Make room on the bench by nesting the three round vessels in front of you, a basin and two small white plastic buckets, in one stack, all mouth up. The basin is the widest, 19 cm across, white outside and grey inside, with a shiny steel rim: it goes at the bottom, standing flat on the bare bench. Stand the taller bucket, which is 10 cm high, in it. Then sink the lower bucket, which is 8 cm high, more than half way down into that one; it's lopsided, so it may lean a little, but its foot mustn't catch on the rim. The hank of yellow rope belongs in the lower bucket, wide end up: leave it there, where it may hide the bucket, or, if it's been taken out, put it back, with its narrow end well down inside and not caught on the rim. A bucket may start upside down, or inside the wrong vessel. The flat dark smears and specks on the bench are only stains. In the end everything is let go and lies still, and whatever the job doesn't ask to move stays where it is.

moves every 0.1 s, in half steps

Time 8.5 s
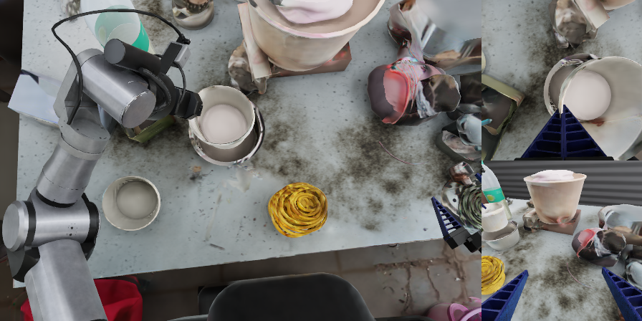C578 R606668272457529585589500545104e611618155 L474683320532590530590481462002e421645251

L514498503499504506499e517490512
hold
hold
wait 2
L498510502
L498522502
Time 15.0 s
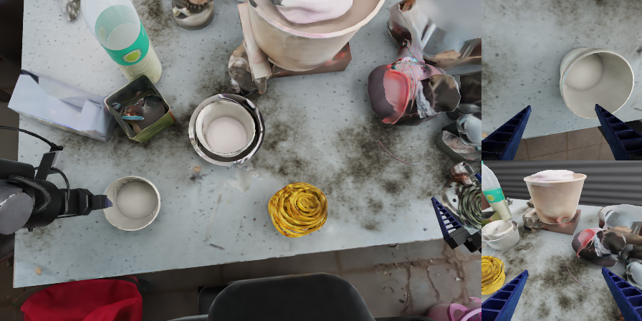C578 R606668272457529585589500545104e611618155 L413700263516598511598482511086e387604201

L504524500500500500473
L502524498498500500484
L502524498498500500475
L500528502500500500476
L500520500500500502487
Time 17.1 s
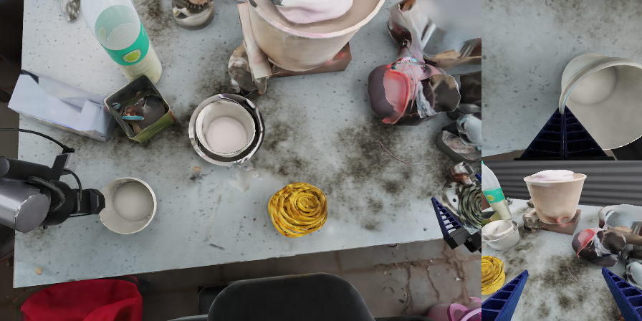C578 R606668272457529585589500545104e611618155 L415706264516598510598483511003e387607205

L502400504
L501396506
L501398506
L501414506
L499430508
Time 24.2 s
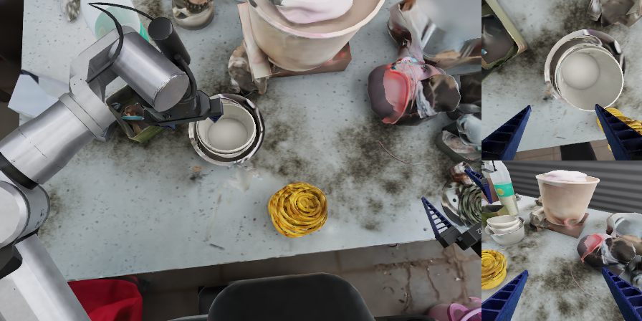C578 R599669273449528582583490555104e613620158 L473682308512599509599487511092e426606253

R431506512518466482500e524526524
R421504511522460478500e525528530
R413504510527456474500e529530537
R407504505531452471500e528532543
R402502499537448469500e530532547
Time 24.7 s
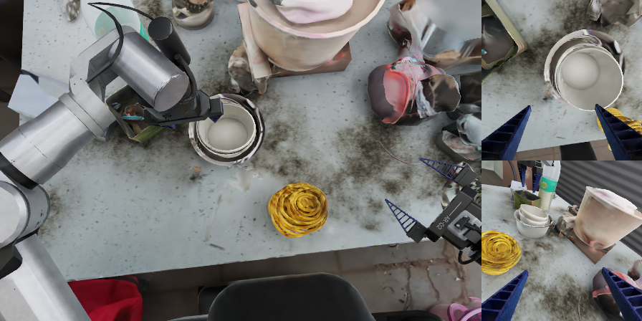C578 R578670275427526563550456575104e620628167 L473682308512599509599487511092e426606253

R400502495541444470500e529530553
R403502487543440468500e529528559
R405504481549438466500e526524563
R410506475555438467500e524520565
R417508468557436467500e522514566
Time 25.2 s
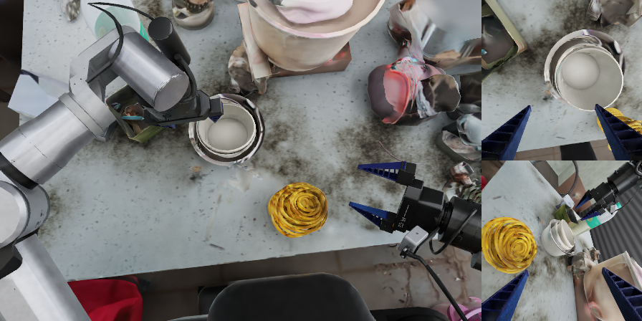C578 R554672270410531529489418556104e627634182 L473682308512599509599487511092e426606253

R429510465557434467500e520510570
R441514466559434467500e515504572
R453518465563432468500e514498570
R463522466563432468500e510492567
R477524472561434470500e506486565
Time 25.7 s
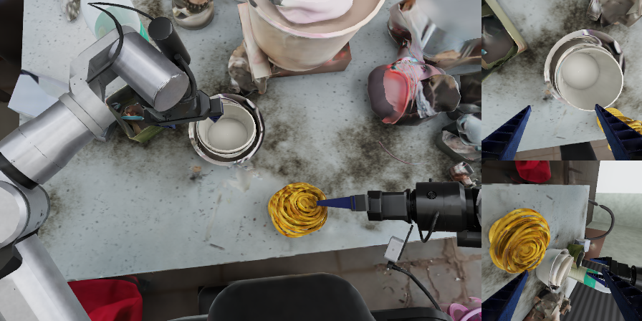C578 R542678262415553497448416483104e630633200 L473682308512599509599487511092e426606253

R490524475559434471500e504482561
R502524480557434471500e501478556
R511524489555436473500e499474554
R518522496551438473500e498472548
R526520502547442472500e496470544
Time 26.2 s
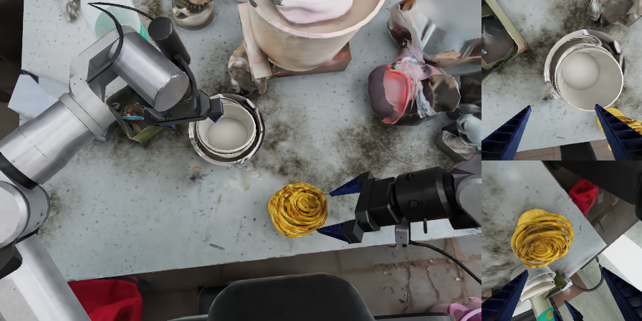C578 R545684258438578487461455420104e630627213 L473682308512599509599487511092e426606253

R529514507542446476500e495468536
R533510511536448475500e495468532
R535508515532454477500e493470528
R533504517530458479500e494474520
R531502515526464480500e495476514
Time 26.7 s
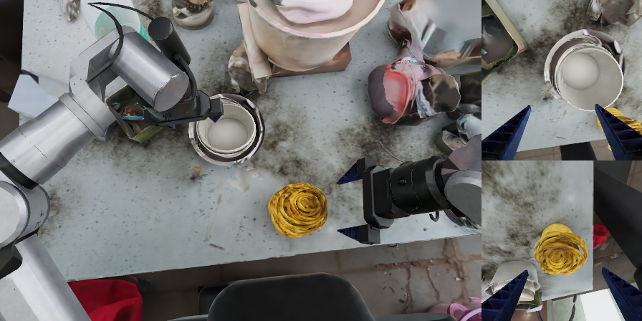C578 R554687262462592492495489401104e629620220 L473682308512599509599487511092e426606253

R527500515522470484500e495478512
R523500512515476487500e497484508
R515498509509484491500e497488508
R509498507507492495500e498492504
R506500505e500496500
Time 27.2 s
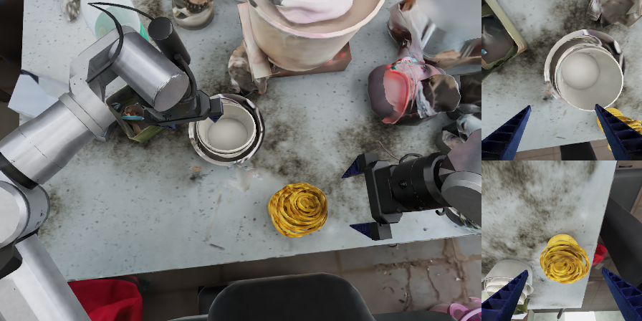C578 R558687265471596497510500401104e628616222 L473682308512599509599487511092e426606253

hold
hold
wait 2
L507502495500506500500e498500500
L524508480502522500500e498504500
L546518458504544500500e498508502
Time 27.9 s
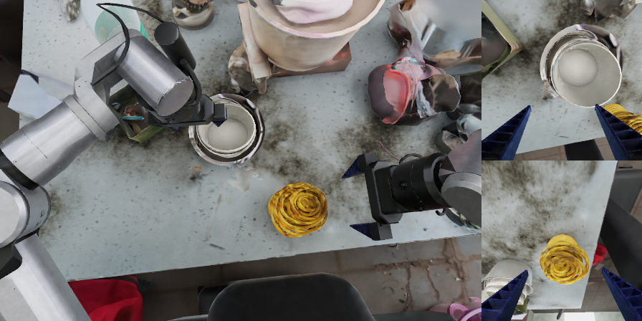C578 R558687265471596497511500401104e628616222 L477683306513599509599487499092e426607254

L566524438506564501500e498512502
L580524421510578499500e498516504
L587522406513588495500e498518504
L588518392515596493500e498520504
L583510387517596494500e500520504
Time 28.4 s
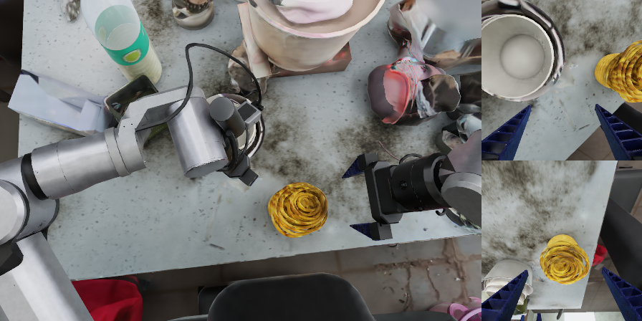C578 R558687265471596497511500401104e628616222 L497688284522597508569490429092e425611254

L577504387517592492500e502518504
L564500394517582490500e500518504
L549496406517568490500e496516502
L535496425513552491500e496512500
L520496454507532493500e498506500
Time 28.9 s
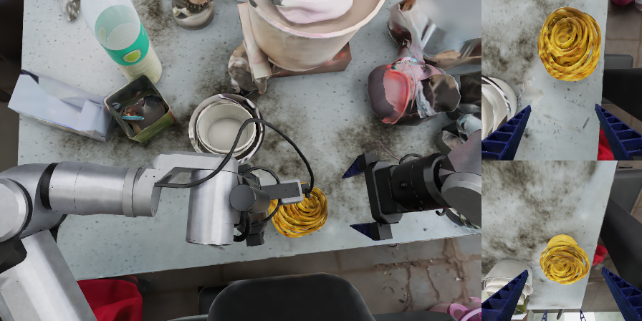C578 R558687265471596497511500401104e628616222 L511687261533594504514500401092e426614255

L508500481502512496500e496504500
L500500496
hold
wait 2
R496510498500500500494 L502512498
R490522497500500500494 L506524499
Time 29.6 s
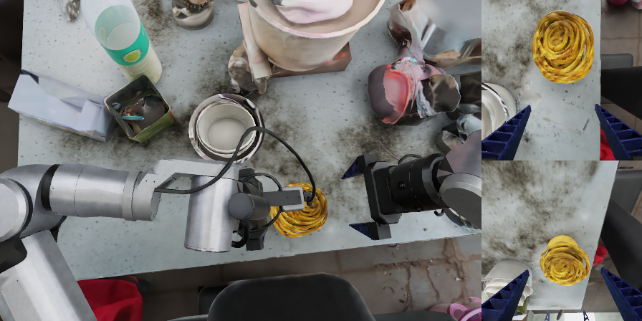C578 R558688265471596497511500401100e628616222 L512688260534594504511501401092e426615255

R488526497 L510530497
R486526497 L510528499
R488522497 L508524501
R488522497498500500494e497510512 L508526501
R488524499498500500494e497512512 L508528501
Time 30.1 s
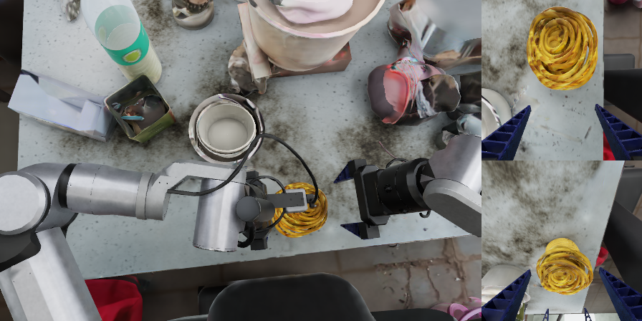C578 R555695264471596497511500401095e628620224 L514695260534594504511500401092e428619257

R488526497 L508530499
R488526497 L510528499
R488526497 L510528499
R488528499 L510530501
R490522497 L506526501
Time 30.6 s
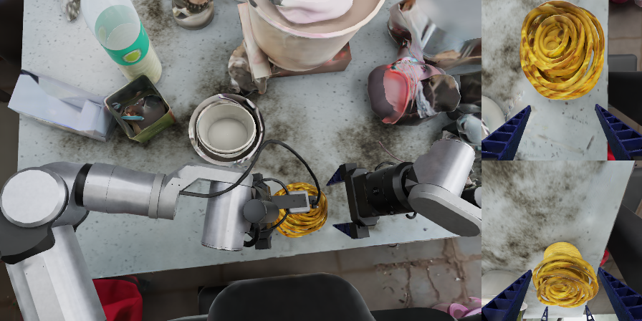C578 R553702264471596497511500401093e627627227 L516702260534594504511500401092e431623258

R490522497 L506524501
R490526499 L510526501
R490528497e497514506 L510530499
R492526499e497512506 L508530501
R496516500 L504518500
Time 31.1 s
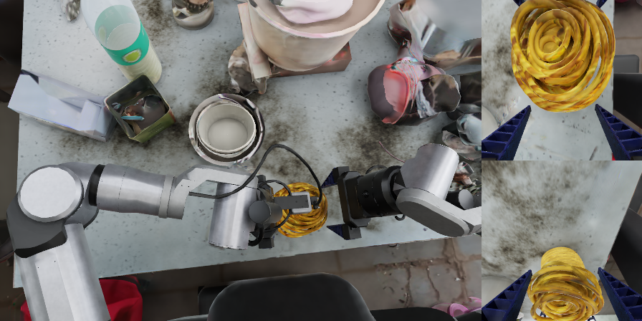C578 R551708263471596496511500401093e627631228 L518708261534594504511500401092e434627259

R490504499500500502487 L508506501500500500488
R488500501500500500487 L514502501500500500488
R484500499500500500480 L516500501500500500480
R482500498500500500486 L514500503500500500486
R484500497500500500483 L514500503500500500482
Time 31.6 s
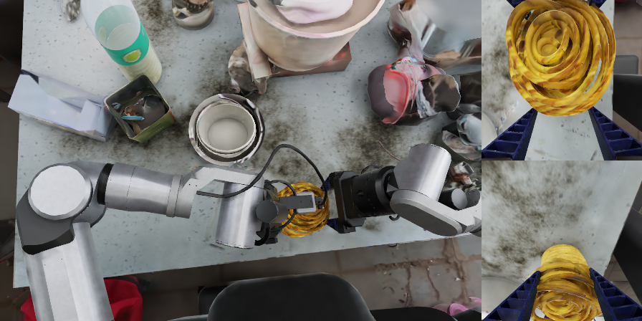C578 R549709264473596497510500401067e626633230 L520709260533594503511500401071e436627260

R478498494500500504488 L518498504500500498486
R479496492499498506492e497496508 L518496504502500496487
R479494492497498506494e497496508 L518494504502500496488
R479460492497498506495 L516460505502502496489
R479426492497498506495 L516426505501502494489
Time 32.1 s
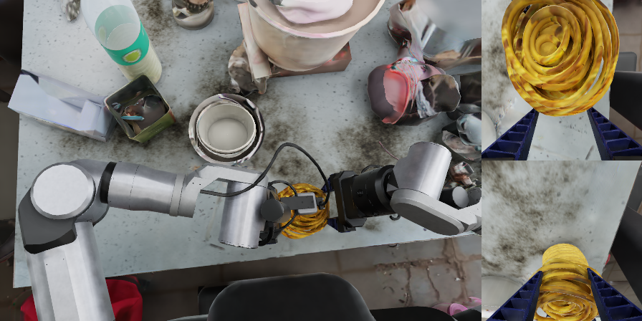C578 R549705264473596496510499400062e625631232 L520706259530595502511498401068e437625260

R464412521502498504505 L503404534505502492490
R446412541 L485402555505500492491
R430416560501498506500e454496580 L471408574505498492491
R423424567501498506500e444488585 L464416579505498492490
R423430569501498506500 L462420581505498492490
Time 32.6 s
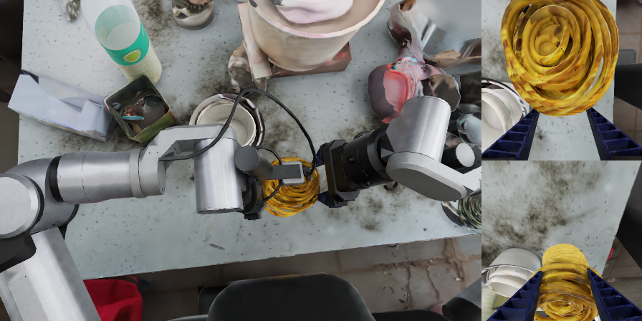C578 R538685277474596497510500400062e616627247 L509686273531595502510499401066e428616256

R423430567499498506500 L462422579503498492490
R432438556499498506500 L473430570503498492490
R442448545499498506500e450460544 L480440558503498492490
R460468520499498506500e472470523 L501462532503500492490
R474486504499498506500 L515478515505500494490
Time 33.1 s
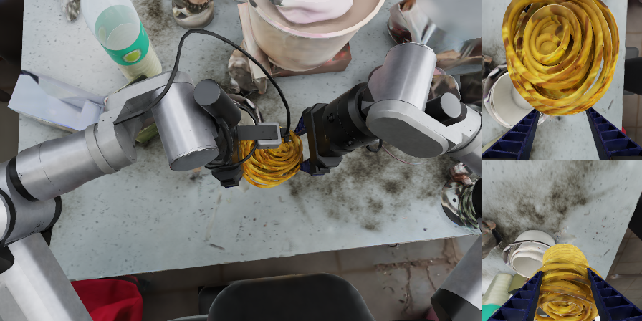C578 R528675289473596498509500400062e605623259 L499675285531595502511499401065e423612254

R479494492497496506500 L520486504503500494490
R479494492499496506500 L520488504503500494490
R479494492 L522488504503502492504
R481494492 L522488504503502492500
R481494492 L522488504503500492500
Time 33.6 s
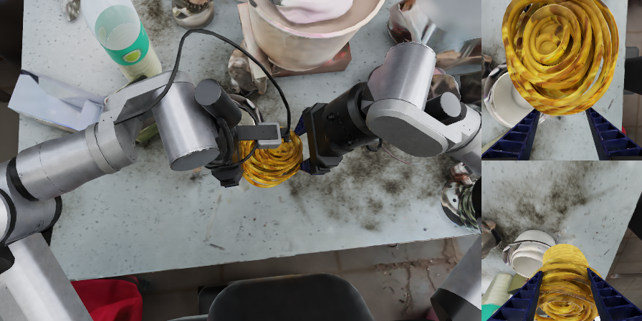C578 R528675289473596498509500400062e604623259 L499675285531595502511499401064e423612254

R481494492 L522488504503500492500
R472494501 L513488513503500492500
R463494511 L506488523503502492500
R460494514 L502488526503500494500
R461494512498496504500e476472516 L502488526503500494500
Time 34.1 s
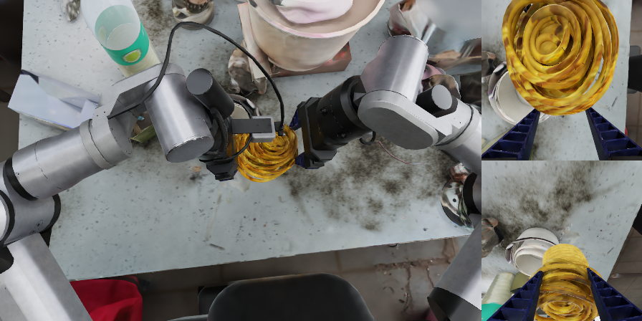C578 R525675293473596498509500400062e601623261 L496675289530595502511499401064e423612254

R461494512e477466514 L502488526503500492500
R465494511 L506488523503500492500
R463494511499498506500 L504490522503500492500
R461494512499498506500 L502490524503500492500
R458494514499496506500e475474512 L500488526503500494500
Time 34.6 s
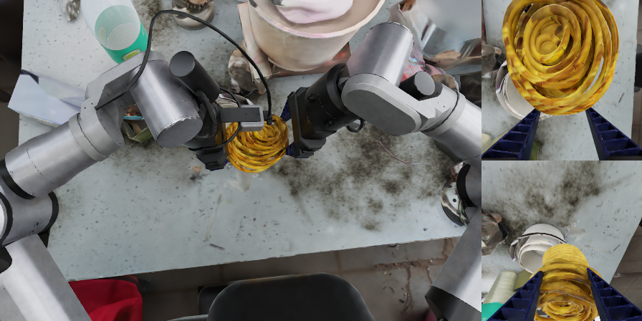C578 R521675298473596497509500400062e596619264 L491676294531595503511499401064e421613253

R458494514499496506500e473466512 L500488526503500494500
R462494515 L504488526503500492500
R461494512 L502490524503500492500
R459494512 L500490526503500494500
R461494510e469476509 L504488524503502494500
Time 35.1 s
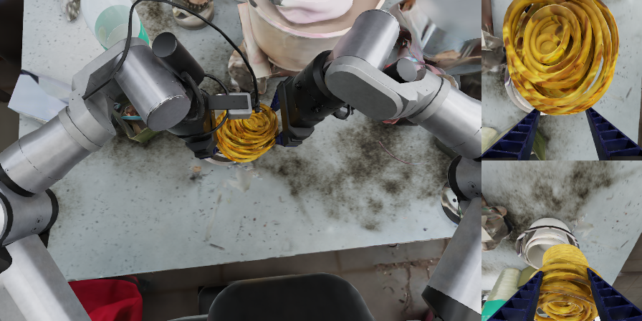C578 R516675303473596497509500400061e590616267 L486676299531595503511499401064e421614253

R463496511e469472509 L504492522503502494500
R463496513 L504494524503500492500
R461498512 L502496524503500492500
R461498512 L502496524503500494500
R461498512e463486509 L502494524503500494500
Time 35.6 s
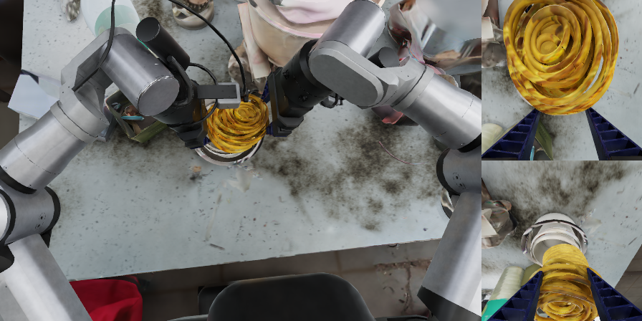C578 R511677309472596497510500400061e584613269 L482677305531595503512500401064e421615253

R461498512e463482509 L502496524503502494500
R460498514 L502496524503502494500
R463498509 L506496521
R470508501 L513506513
R474516498 L515516509
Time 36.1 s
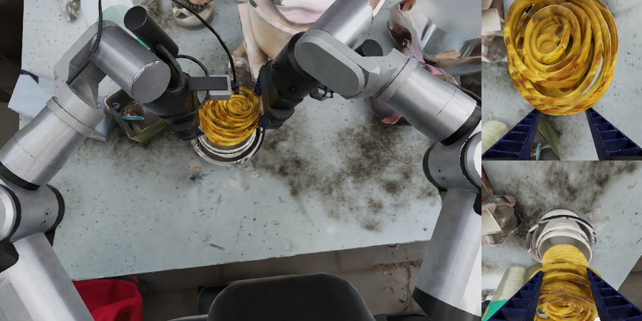C578 R507679313473596497509500400061e578612271 L478679309531595503511500401063e422616254

R474522498 L517522508
R474524498e486500503 L517522508
R474524496e486500503 L517522508
R476520498 L517520510503502494500
R474522498 L517520510
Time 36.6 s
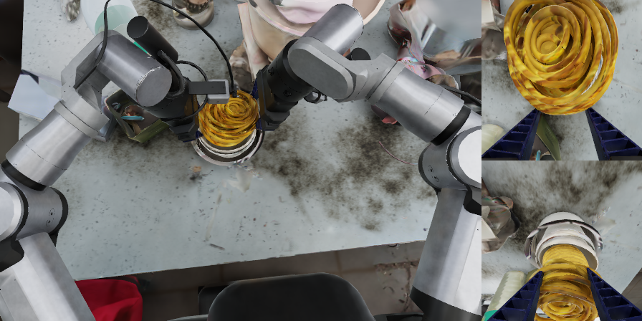C578 R506686314473596497510500400061e576614271 L477686310531595503511500401063e422620254

R476518496 L517516508
R476518494 L520516506
R478520494 L520520506
R479524492 L520522504
R479524492 L520522504
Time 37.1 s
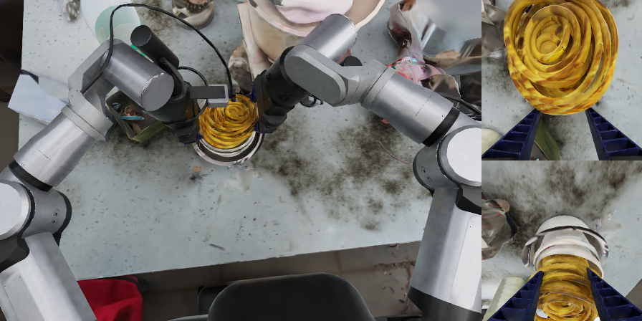C578 R506693315472596497510500400061e575617272 L476693311532595503511500401063e422623254

R479522492 L520520504
R485510493500498504514 L516508503501502494514
R491500493500498504509 L510498503503502494507
R499496494498498502516 L504494500502500496515
R504496496498498502511 L494494501500498498510
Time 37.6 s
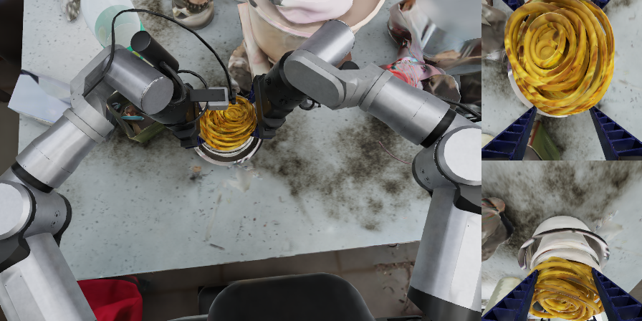C578 R505695314471596497511500401078e576619272 L477695311534594504511500401078e421624254

R508498501500500500517 L492496501500500498517
R510500501500500500511 L488500501500500500511
R514476499500500500506 L484478499500500500506
R518452502 L480454496
R518428504 L478432500
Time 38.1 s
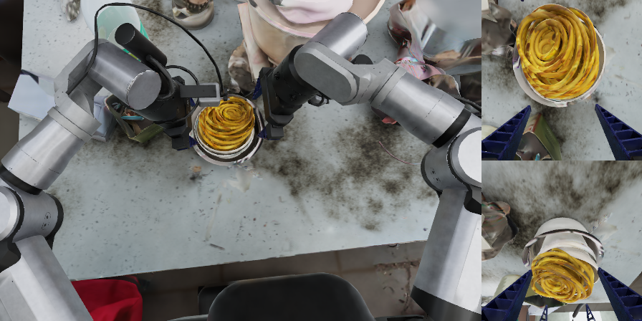C578 R509689314471596496511499401092e578616271 L473688310534594503511500401092e419622253

R520420504 L476424500
R520430506 L478432502
R516444505 L480444502
R508470503 L490470499
R500488502 L498490502
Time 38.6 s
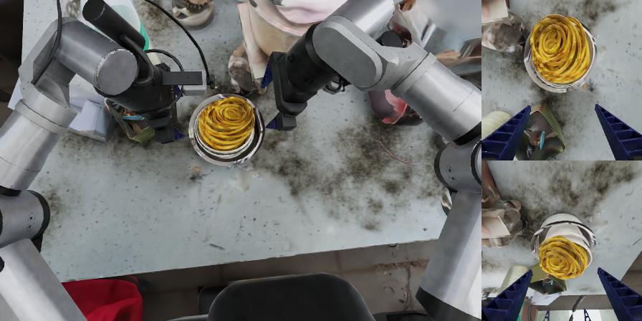C578 R513676315471596497511500401092e580610269 L469676310534594504511500401092e417616251

R500498500
hold
hold
hold
hold
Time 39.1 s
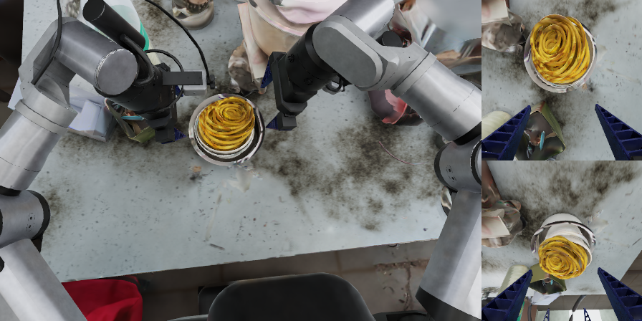C578 R513675315471596497511500401092e580610269 L469676310534594504511500401092e417616251

hold
hold
hold
hold
hold
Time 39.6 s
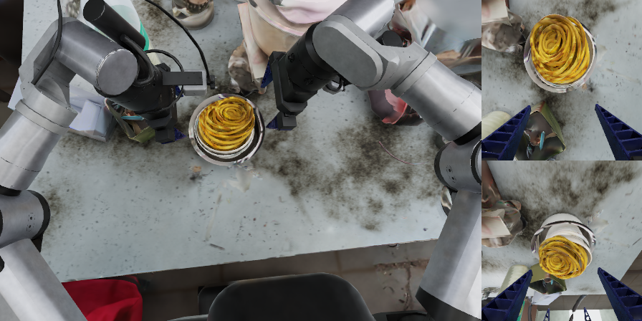C578 R513675315471596497511500401092e580610269 L469676310534594504511500401092e417616251

hold
hold
hold
hold
hold
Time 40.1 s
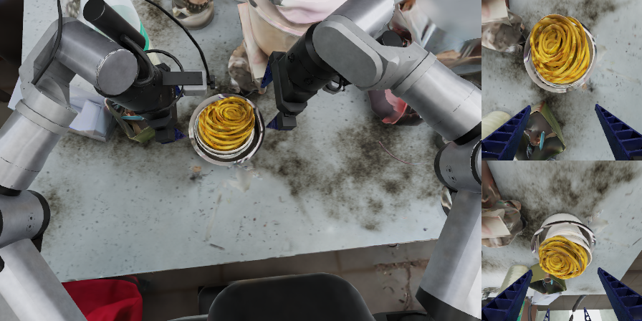C578 R513675315471596497511500401092e580610269 L469676310534594504511500401092e417616251

done
